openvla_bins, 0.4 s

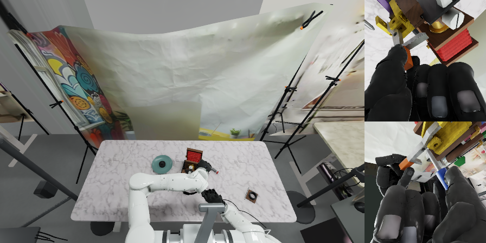R 139 463 1120, -80 -23 55, 24 72 66, 12, tips 25 -142 204, 33 -147 186, 12 -122 113, 25 -126 115, 25 -115 98. L 146 347 1127, 7 70 71, 21 -70 68, 14, tips -8 155 186, 2 164 189, -9 130 109, -4 127 98, 8 126 85. Camera 1320, 1 -69 -73

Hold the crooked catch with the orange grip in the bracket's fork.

128 128 128 128 128 128 0 128 128 128 128 128 128 128 128 128 128 128 128 128 128 128 124 132 134 128 128 128 0 128 128 128 128 128 128 128 128 128 128 128 128 128 128 128
